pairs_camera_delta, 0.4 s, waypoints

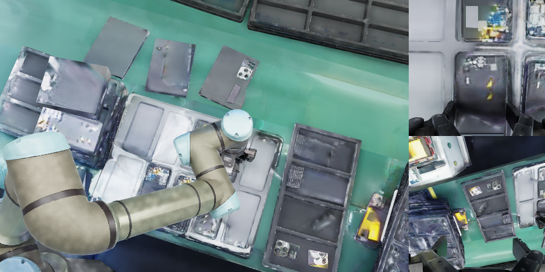R 249 334 905, 27 -13 95, -83 -54 16, 88. L 77 58 1399, -1 28 96, -96 -28 7, 69. Camera 1383, 0 -27 -96

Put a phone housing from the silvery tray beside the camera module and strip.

L: position x=-3 y=-67 z=-32 rotation rx=+0.2 ry=+0.6 rz=+1.4 grip=-2
